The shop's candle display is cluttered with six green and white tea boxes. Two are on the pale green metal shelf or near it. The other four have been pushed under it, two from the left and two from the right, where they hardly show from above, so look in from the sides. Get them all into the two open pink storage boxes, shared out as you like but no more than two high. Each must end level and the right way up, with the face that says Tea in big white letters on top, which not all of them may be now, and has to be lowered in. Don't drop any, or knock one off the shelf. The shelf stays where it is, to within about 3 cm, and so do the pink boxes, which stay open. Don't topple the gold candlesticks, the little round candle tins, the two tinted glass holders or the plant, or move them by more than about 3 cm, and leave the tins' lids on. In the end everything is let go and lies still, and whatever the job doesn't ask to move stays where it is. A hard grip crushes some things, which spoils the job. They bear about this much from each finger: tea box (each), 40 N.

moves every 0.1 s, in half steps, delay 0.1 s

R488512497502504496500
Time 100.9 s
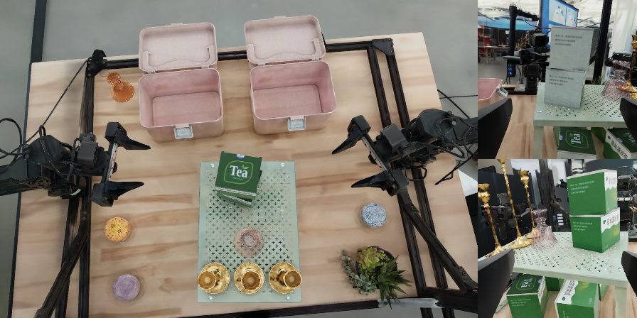C574 R557698303409493459459515590081 L450698304599489494493491401081

R477526492505506490500
R467540487507510487500
R461548486509512485500
R463552485511514485500
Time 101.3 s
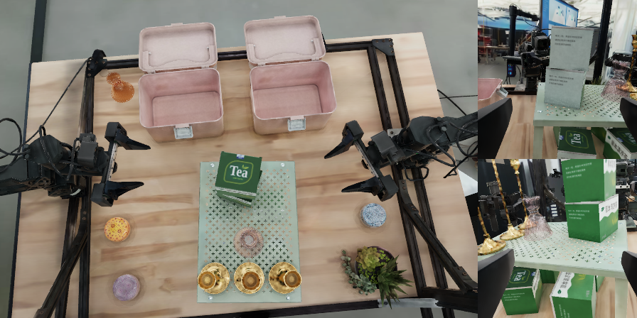C574 R551704300406502465466514593081 L450698304599489494493491401081

R465554485512516483500
R470558481510516483500
R472554481509516485500
R476554482509516487500
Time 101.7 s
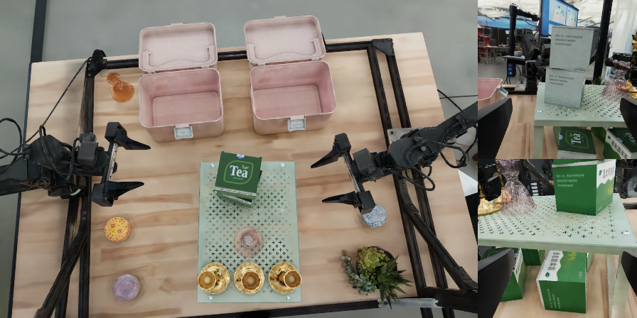C574 R545714297404515475476511596081 L450698304599489494493491401081

R478552480511514489500
R480554482509516491500
R480556482509516491500
R481556484509514493500
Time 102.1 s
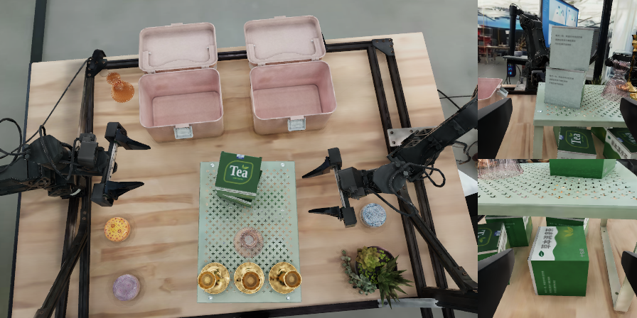C574 R540726293404524486487505599081 L450698304599489494493491401081

R483554484509514493500
R489548487507512495500
R491544489506510497500
R495524493
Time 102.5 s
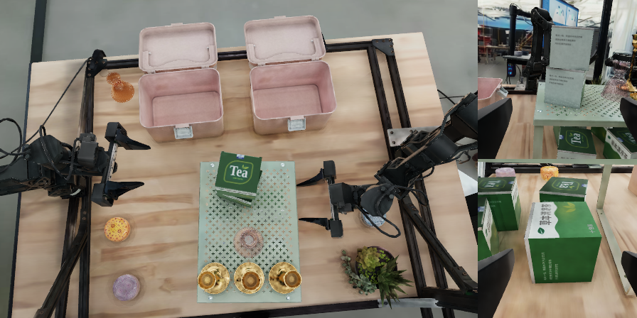C574 R537736290404528496496500600081 L450698304599489494493491401081

R498508498
hold
hold
hold
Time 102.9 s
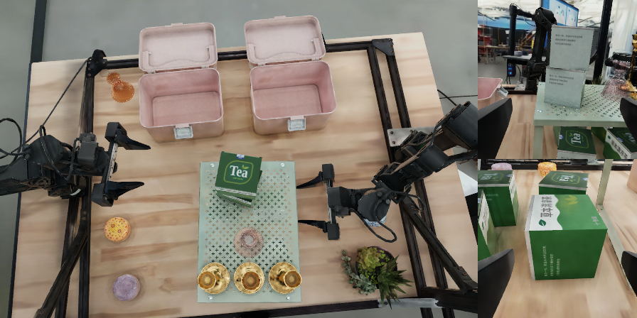C574 R537738290404529498497499600081 L450698304599489494493491401081

R480506500498500500500
R458510498496500500500
R448514497
R446516497
R454512498
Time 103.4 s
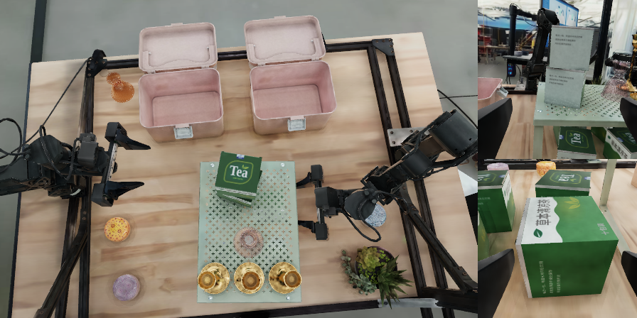C574 R529740290404529498498501600081 L450698304599489494493491401081

R462508497
R480506500
R494504499
hold
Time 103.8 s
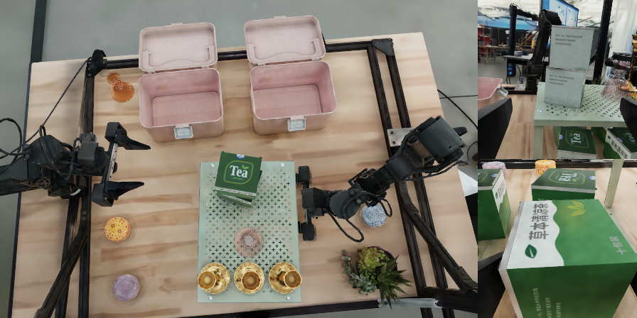C574 R523742290404529498498501600081 L450698304599489494493491401081

hold
hold
hold
hold
R500500500500500500476 L505498509503496510500
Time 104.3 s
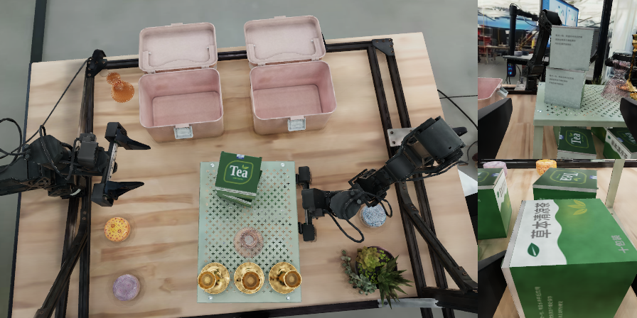C574 R523742289404529497498501600081 L450698304599489494493491401081

R500500502500500500476 L511494515508494523500
R500498500500500500483 L518488524511492533500
R502500500500500500484 L523490530512492541500
R522488502500502500484 L527486537514492545500
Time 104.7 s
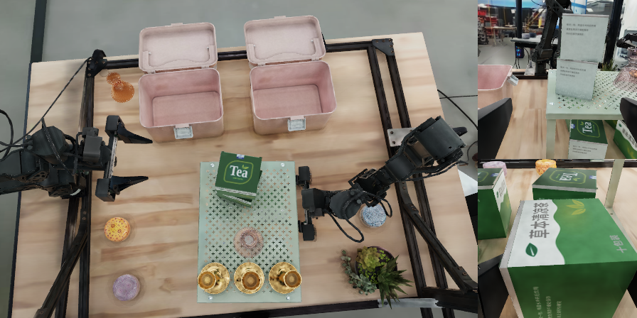C574 R523742289404529498498501600073 L453697308600507499499496400081

R542478500500500498484 L528486543516490550500
R574470503496500500490 L530486547516492550500
R596468505492502501490 L529486553516492550500
R608462504481502506490 L529488557516494550500
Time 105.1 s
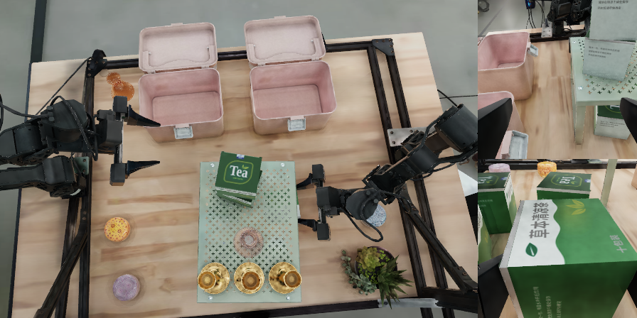C574 R534737290404529497498502600073 L458694317592540507505507400081

R610458508475504510490 L529488559516494550500
R585438510464508519490 L528490563515494552500
R559420511460510522490 L528486565516496550500
R534398519453514526490 L528488569516496550500
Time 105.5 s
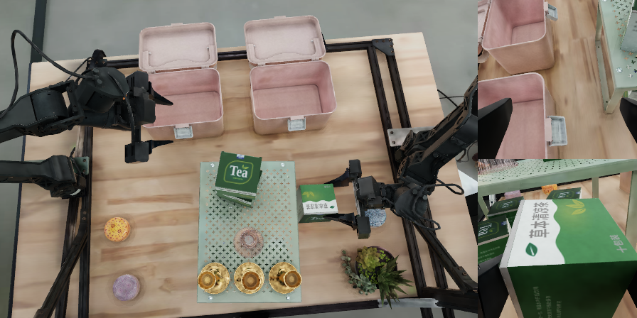C574 R553726291402519496500521598073 L464692329571569516504519402081

R523388530449516525490 L525490573513496551500
R500390546448520523490 L522492566514498547500
R479394556446524519490 L519494560512500541500
R448424562453524512490 L516494548509500533500
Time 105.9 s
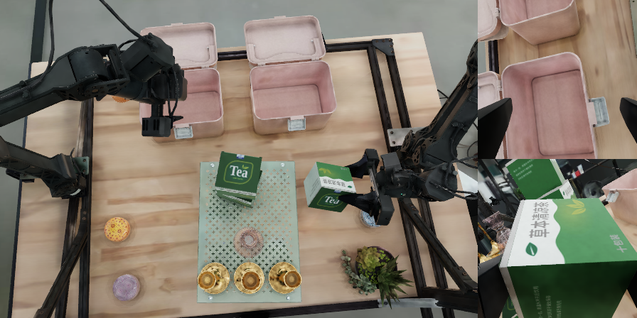C574 R555705298400502506506553585073 L469691342544587524497528404081

R428454562457522504490 L512498539508498527500
R416476563462518499490 L506500521505500514500
R412484564464516495490 L501500508
R406494566469512491490
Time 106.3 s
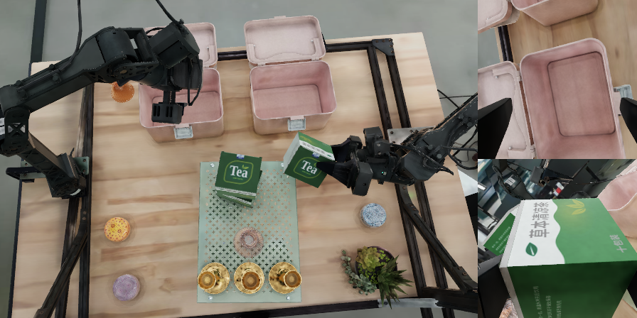C574 R541696311402504521516576563073 L471690349530591528492532406081

R402498561471508491490
R396504559471500489490
R390510560473496487490
R391514568473492485490
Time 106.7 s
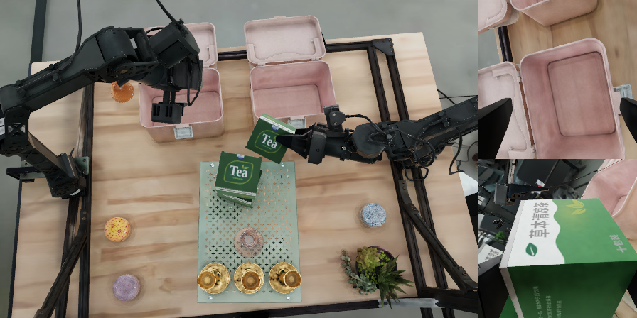C574 R520697324404516523525585546073 L471690349530591528492532406081

R391514570475488486490
R400514579478484482490
R404512582478482480490
R418508587480480480490
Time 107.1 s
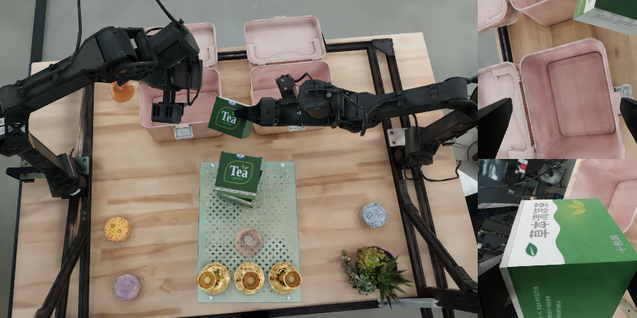C574 R499701339406531511533588533073 L471690349530591528492532406081

R430508584484478480490
R451506572487482485490
R463504555489484487490
R481500530495492493490
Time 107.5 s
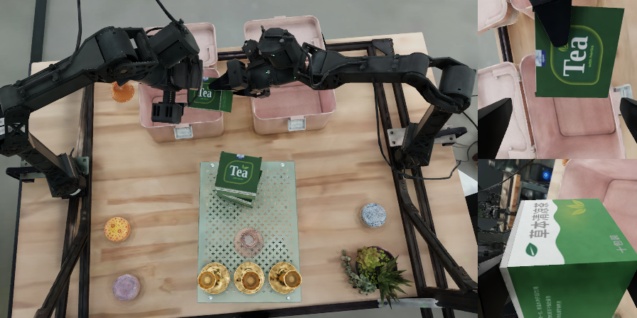C574 R487703355410544495541587527073 L471690349530591528492532406081

R495496510
hold
hold
hold
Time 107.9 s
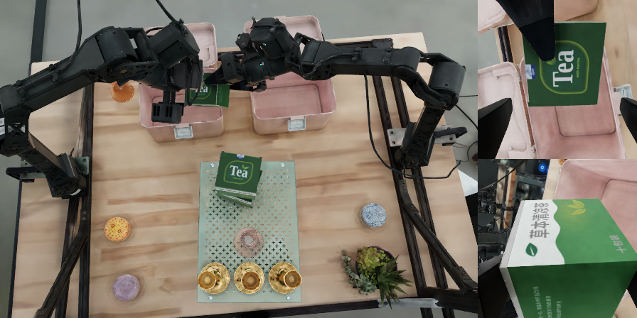C574 R485704357411545492542587527073 L471690349530591528492532406081

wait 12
L506514505502500498500
L509528511503498494500
L513544513
L515544515502500496500
L515538513
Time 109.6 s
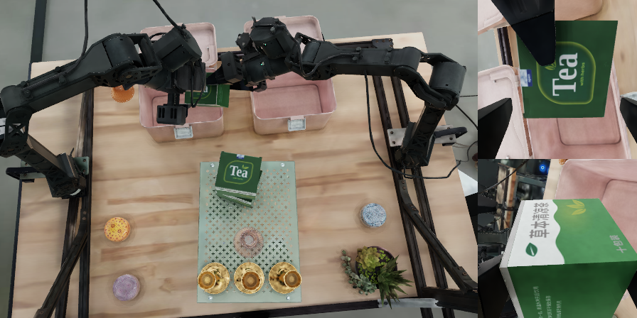C574 R485704357411545492542587527073 L473697351532590529494533406081

L511532511
L505514507
L502506502
hold
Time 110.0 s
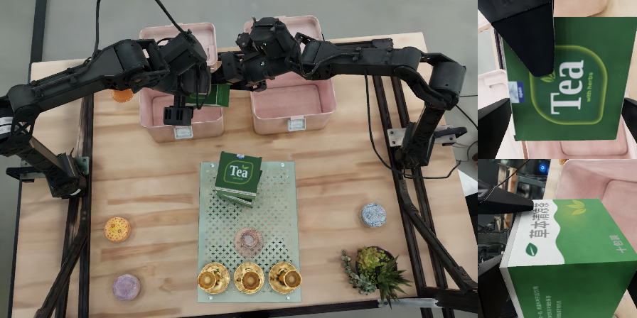C574 R485704357411545492542587527073 L475702353533590530493534406081

hold
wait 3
L500498498500500500476
L502496498500500500476
L500498500500500500485
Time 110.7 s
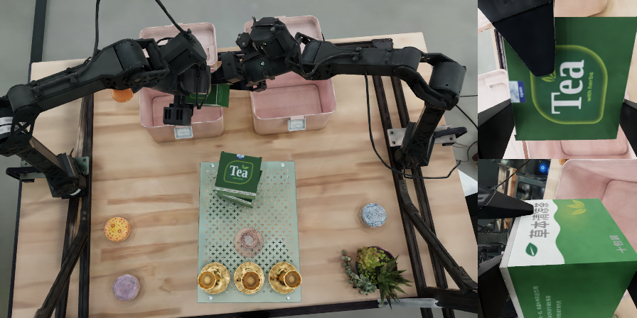C574 R485704357411545492542587527073 L475702353533590530493534406069

L500500500500500500491
L500502500500500500491
L500502500500500500491
R500500500500500500514
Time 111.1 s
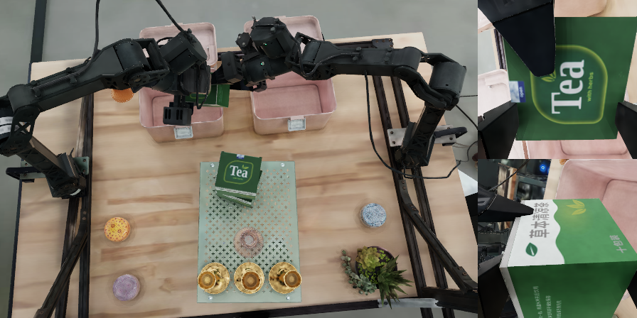C574 R485703357411545492542587527073 L475702353533590530493534406066

R500500500500500500508
R518490502500500500506
R536480503 L500498500
R548476504
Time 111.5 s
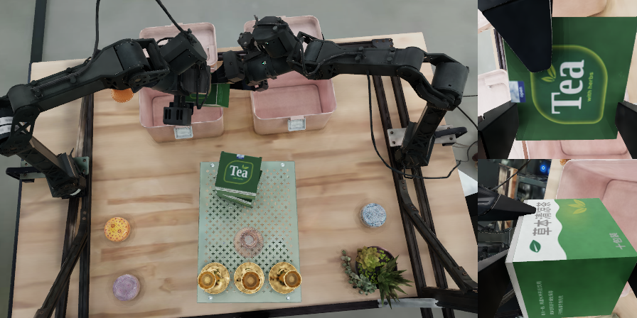C574 R487702357411545492542587527080 L475702353533590530493533406066

R550478503
R558478481516500499500 L487498507489492507490
R564478460530498501500 L475494514479484514490
R557488423550496501500 L464502519470478519490
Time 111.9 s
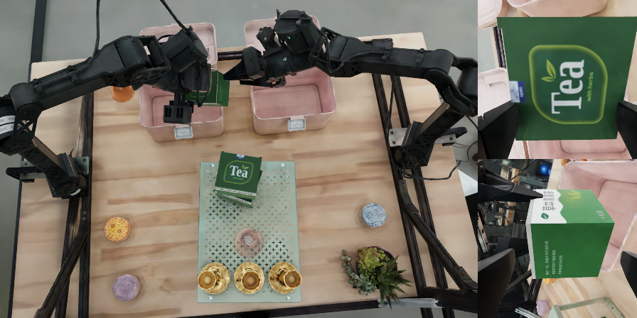C574 R498697355411545495541585532080 L473701354529592527495530405066

R549496400564496502500 L462516519466474523490
R550500388570494504500 L470520517470478521490
R552498390568494506500 L475516514474482520490
R556494393562492508500 L487508507485490511490
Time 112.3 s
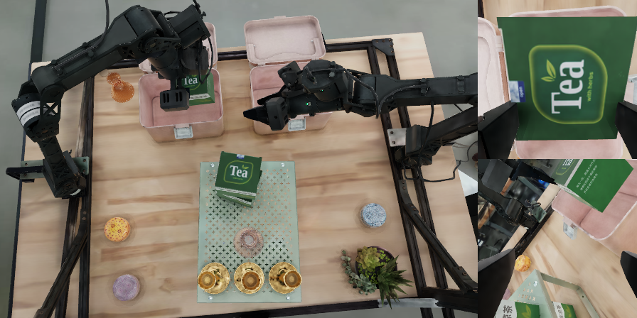C574 R510695332409541511536560571080 L466704358510599509509508401066

R558492395558488507500 L496502502496496502490
R545484402554486507500
R535480403552486507500
R513474407550488507500
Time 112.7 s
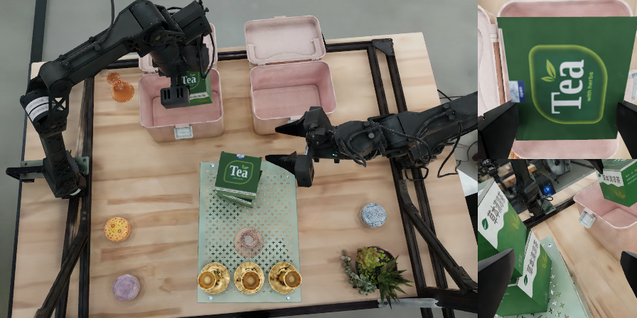C574 R519692313407532515526534590080 L465705358509599506511505401066

R495472405550488505500
R483474420542490504500
R482476432536492505500
R489488465520498502500
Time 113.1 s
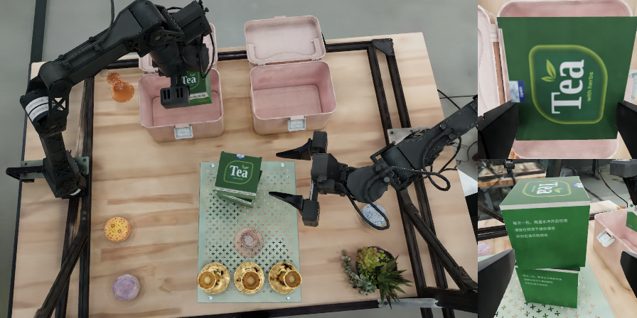C574 R518687296404524516517504598080 L465704358509599506511505401066

R497496488506500501500
hold
hold
hold
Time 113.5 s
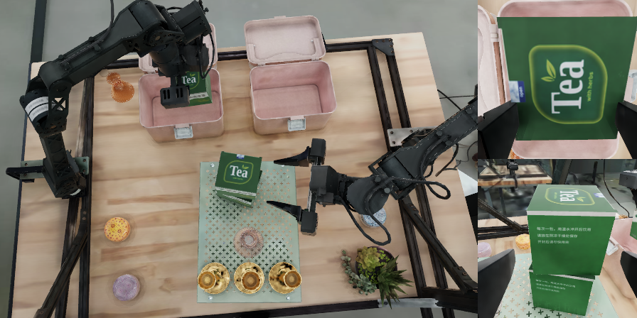C574 R517686293404522517517499599080 L465704358509599506511505401066

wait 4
R479504506498498500500 L502518502
R459510510496496502500 L506536503500500502490
R445512513 L516566503491500515490
R443510511 L524584506484500527490
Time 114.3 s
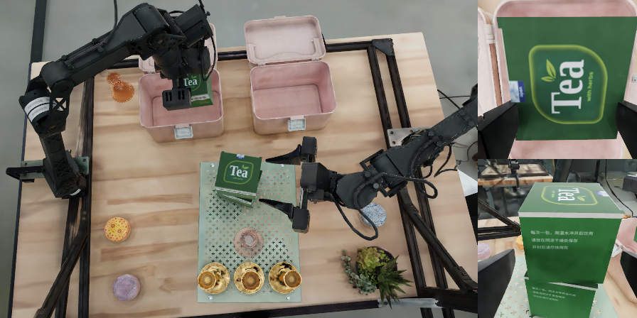C574 R512688294404522515516501599080 L466709358507600506511505401066

R451508508 L518596504488500519490
R459508504 L508598503495500506490
R480502504 L502590502
R494500501 L500578502
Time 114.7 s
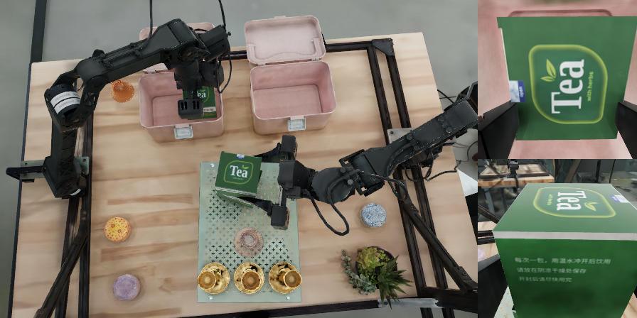C574 R503690296404522515515501599080 L469728359497600499510500401066

L500556500
L500540498
L502518500
L500508500
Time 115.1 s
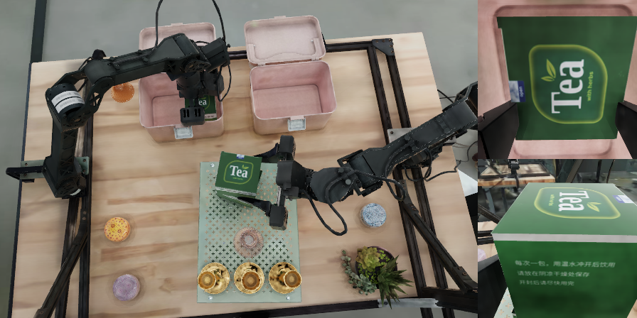C574 R502690295404522514515501599080 L468738359497600499511500401066

L498504498
L498504498
hold
hold
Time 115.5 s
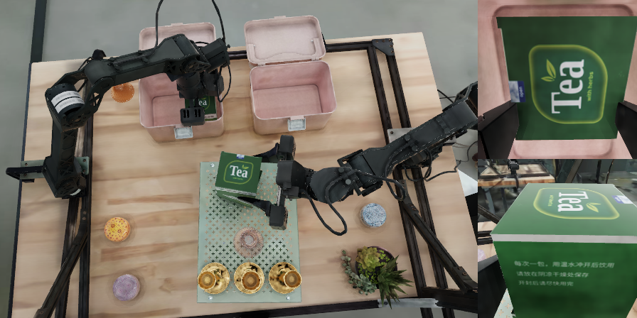C574 R502690296404522515515501599080 L468738359497600499511500401066

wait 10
R500500500500500500478 L500500500500500502515
R498500502500500500477 L500500500500500502515
R500500502500500500486 L500478500500500500511
R500500500500500500491 L502452504
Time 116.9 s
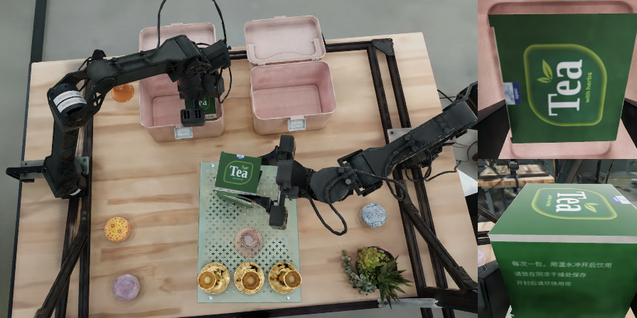C574 R502690296404522515515501599066 L468739358496600499510499401078

R499478506500502498491 L504422502
R499460514500502498491 L500406502
R504460549503504494490 L514390481503504490500
R507474581505506490490 L529384465506508480500
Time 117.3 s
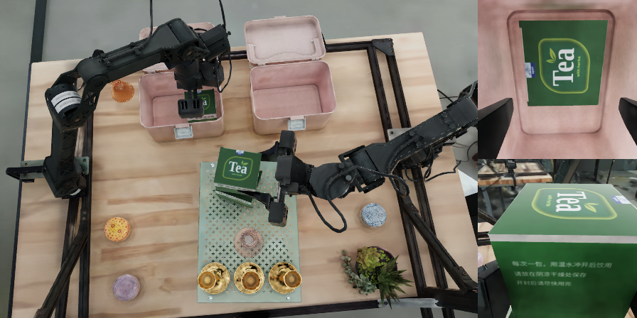C574 R502685300404524517517500599066 L469721358498600499510500400079

R515502602505508484490 L545386442509512469500
R521520604506506482490 L550394432509514463500
R527554595507500472490 L553408429510516461500
R529578581505496466490 L550418432509516463500
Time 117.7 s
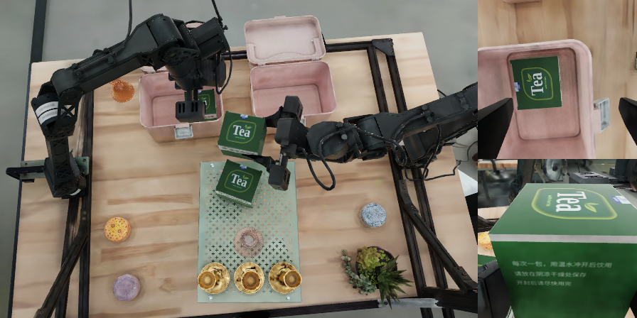C574 R506688321409536522521493597066 L479700345522598504500504400079

R506580567503488462490 L543432444507512468500
R482564563499484464490 L535444451507510472500
R467540553499482470490 L518470474503506484500
R464526545496482476490 L507488493
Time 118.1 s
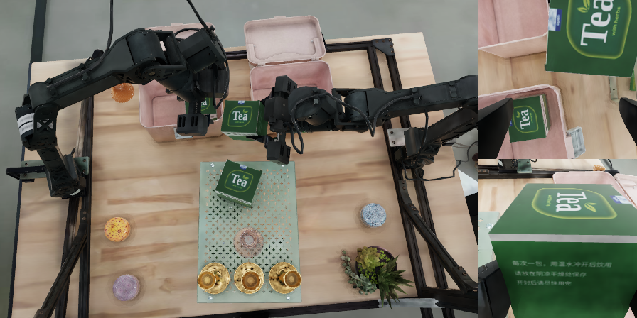C574 R506701332418556515511489599066 L486691337539592506495509401079

R476508524499490488490
R491502507 L500496500
L498496500
hold
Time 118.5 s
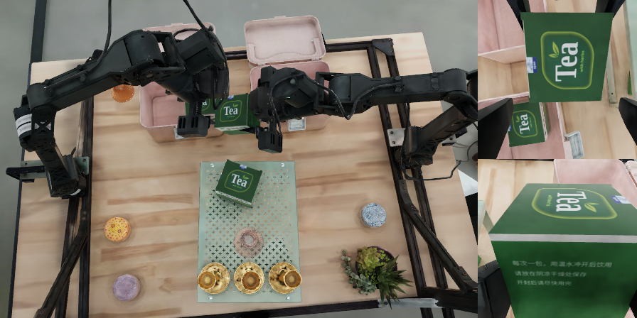C574 R502704337423562510504489599066 L487690336540592506495509401079

hold
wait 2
L506510501502500498500
L510522499505498494500
L518538500507500495500
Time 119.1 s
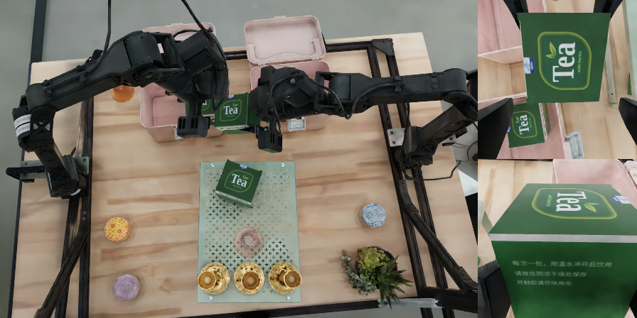C574 R502704337423562510504489599066 L487691336541591506494509401079

L520544504504500496500
L520538504
L516534503
L510518501
